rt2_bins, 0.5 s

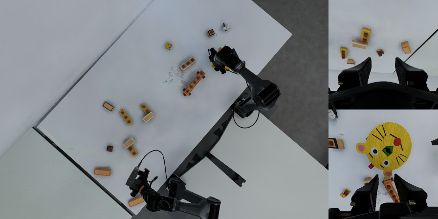R 280 -352 99, 3 0 -100, -93 36 -3, 41. L 212 369 167, 55 11 -83, -19 98 0, 50. Camera 284 52 1340, 3 -3 -100, -75 -66 0

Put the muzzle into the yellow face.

0 142 103 166 100 85 156 90 128 128 128 128 128 128 127
